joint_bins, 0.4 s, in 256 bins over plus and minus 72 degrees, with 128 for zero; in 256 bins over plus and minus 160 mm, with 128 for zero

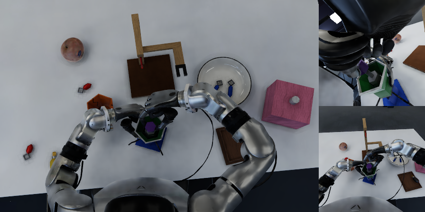R joints -67 -58 77 5 32 -33 42, 221 -18 182, -64 28 -71, -37 -93 -3, 25, tips -12 -77 136, -11 -115 134, 0 -77 86, 15 -79 83, 27 -83 74. L joints -17 27 -29 8 4 -19 -48, 225 -5 91, -63 -59 -50, 68 -73 1, 53, tips -4 65 135, -6 132 132, 6 81 79, 21 84 75, 35 84 71. Camera 69 -38 956, 26 0 -97, -1 -100 0

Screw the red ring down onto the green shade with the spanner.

130 101 129 78 130 178 89 43 128 128 128 128 128 128 128 128 128 128 128 128 128 128 128 128 128 128 128 128 128 128 123 128 128 128 128 128 128 128 128 128 128 128 128 128 128 128
